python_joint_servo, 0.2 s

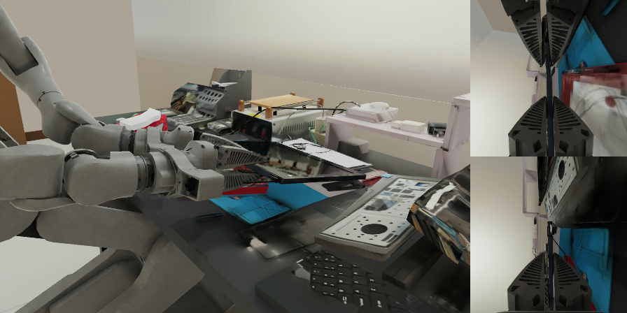R joints -127 1 -3 -119 87 2 4, 474 -211 77, 98 1 -17, -17 -2 -98, 20. L joints 56 35 94 -107 33 48 26, 504 -109 63, 84 -52 -15, -18 -1 -98, 15. Camera 36 -763 356, 53 77 -34, 82 -57 0
right.servo_j([-2.222, 0.012, -0.047, -2.078, 1.516, 0.033, 0.067])
right.gripper.move(0.020)
left.servo_j([0.984, 0.604, 1.643, -1.868, 0.574, 0.835, 0.450])
left.gripper.move(0.015)

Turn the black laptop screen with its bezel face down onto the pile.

right.servo_j([-2.205, 0.013, -0.047, -2.062, 1.513, 0.035, 0.064])
left.servo_j([0.980, 0.601, 1.639, -1.870, 0.567, 0.830, 0.445])
left.gripper.move(0.005)
